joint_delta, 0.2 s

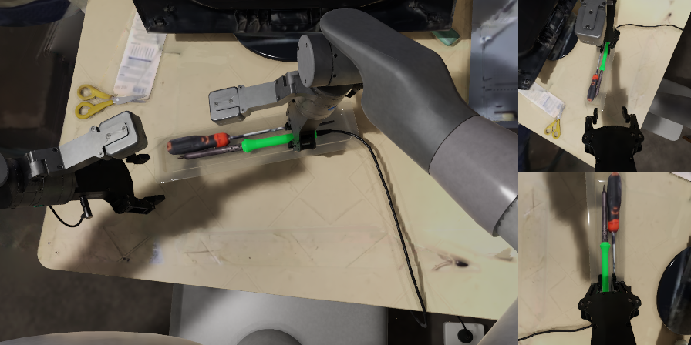R joints 47 34 -74 -80 -2 23 62, 386 -80 20, -7 33 -94, 98 22 0, 23. L joints -21 61 51 -127 -35 57 -19, 291 117 122, 20 -42 -88, -90 -43 0, 59. Camera 147 -195 844, 21 20 -96, 4 -98 -19

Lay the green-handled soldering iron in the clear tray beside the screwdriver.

R502498498503500497504506 L500500500500500500500501
